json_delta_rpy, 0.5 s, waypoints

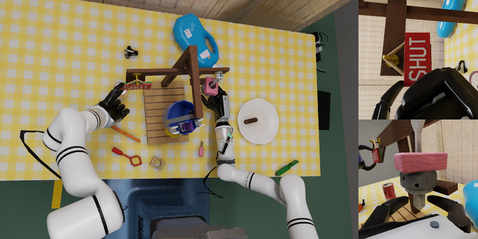R 543 -73 132, 53 85 7, 84 -51 -16, 29, tips -7 74 133, -5 125 140, -14 89 85, -32 88 81, -51 93 79. L 526 233 212, 90 -42 -9, -11 -2 -99, 45, tips 13 63 135, 15 129 142, 20 86 84, 37 87 77, 56 94 73. Camera 347 258 1032, 10 -25 -96, -1 -97 25

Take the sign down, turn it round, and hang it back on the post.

{"right": {"position": {"x": -21.1, "y": -28.6, "z": -1.6}, "rotation": {"roll": 0.1, "pitch": -0.5, "yaw": 0.3}, "grip": 0.34, "thumb": {"thumb_x": 0.0, "thumb_y": 0.8, "thumb_z": -0.2}, "index": {"index_x": 0.0, "index_y": -0.4, "index_z": -0.1}}, "left": {"position": {"x": -22.7, "y": -3.1, "z": 15.9}, "rotation": {"roll": 0.1, "pitch": -0.1, "yaw": -0.2}, "grip": 0.00, "thumb": {"thumb_x": 0.0, "thumb_y": -0.1, "thumb_z": 0.0}, "index": {"index_x": 0.0, "index_y": -0.2, "index_z": 0.0}}}
